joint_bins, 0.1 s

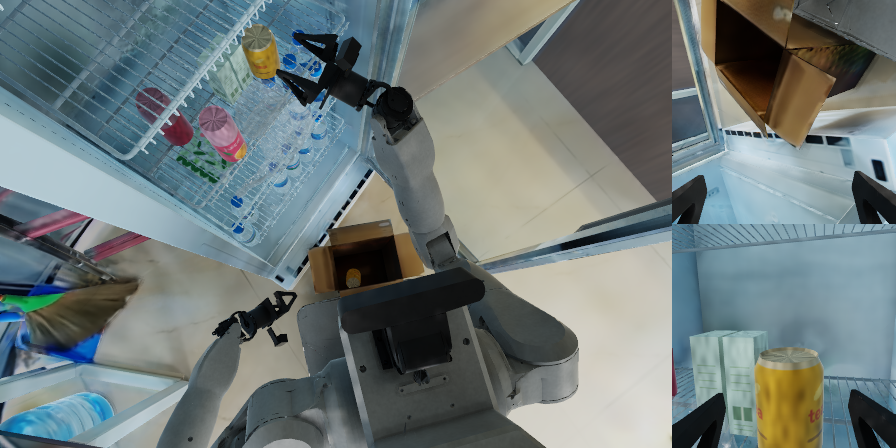R joints -30 0 15 114 -23 -39 23, 610 58 1127, 57 78 27, 81 -59 -2, 75. L joints -53 54 1 -121 -80 -36 4, 208 235 530, 23 -70 -67, -22 64 -74, 89. Camera 169 86 1746, 19 -5 -98, -25 -97 0

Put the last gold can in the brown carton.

121 126 133 121 124 125 125 214 128 128 128 128 128 128 128 252
